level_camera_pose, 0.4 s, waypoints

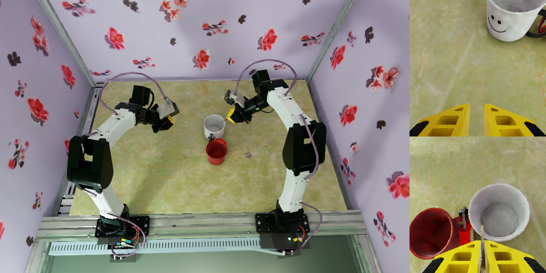R 99 779 547, -72 69 1, 18 17 97, 3. L -146 820 553, 60 74 31, 39 7 -92, 11. Camera 947, 0 86 51, 100 0 0
R525695387428569501518517597003 L464705388560574531539507408011

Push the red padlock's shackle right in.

R514699395469594517564507577000 L458703393552573545555513417011
